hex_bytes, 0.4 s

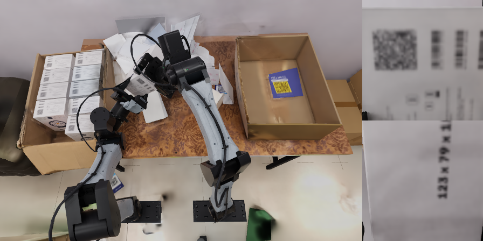R -117 535 390, -64 67 36, 64 73 -24, 98. L -162 586 400, 50 -11 86, 64 71 -28, 74. Camera 881, -1 91 41, 100 1 0

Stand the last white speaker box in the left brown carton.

72C7FE65A88E8036640B37D176D71C8987476D4A89
